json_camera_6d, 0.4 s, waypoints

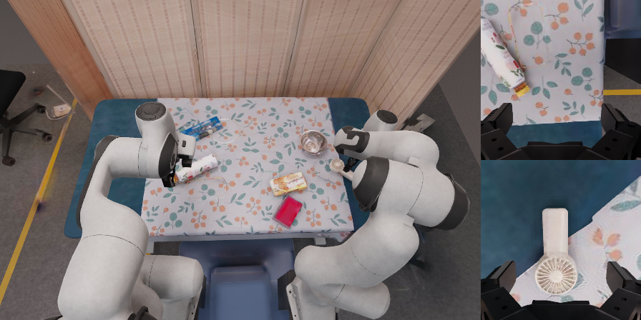R 472 13 1230, -3 48 88, -63 67 -38, 85. L -221 41 960, -4 48 88, -4 88 -48, 85. Camera 1190, 2 -47 -88
{"right": {"position": [0.472, 0.013, 1.230], "rotation": [0.772, 0.569, -0.284, -0.635, 0.671, -0.383], "gripper": 0.085}, "left": {"position": [-0.221, 0.041, 0.960], "rotation": [0.998, 0.054, 0.014, -0.041, 0.877, -0.478], "gripper": 0.085}}

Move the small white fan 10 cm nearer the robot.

{"right": {"position": [0.475, 0.008, 1.242], "rotation": [0.754, 0.587, -0.294, -0.656, 0.660, -0.365], "gripper": 0.085}, "left": {"position": [-0.221, 0.041, 0.960], "rotation": [0.998, 0.054, 0.014, -0.041, 0.877, -0.478], "gripper": 0.085}}
